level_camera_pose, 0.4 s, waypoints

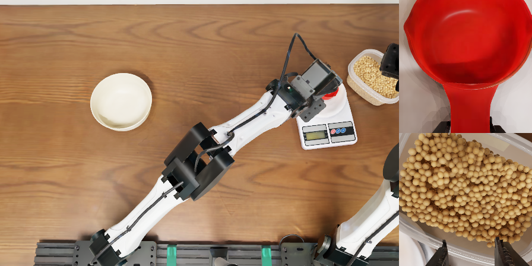R 472 747 415, 12 95 30, 92 0 -38, 23. L 290 834 375, 49 80 34, 58 0 -81, 18. Camera 894, -1 95 32, 100 1 0
R618687354512595530592500462023 L572708344549580534558500419018

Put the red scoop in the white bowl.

R618687354513595530593500462024 L553690343547580537565497424012
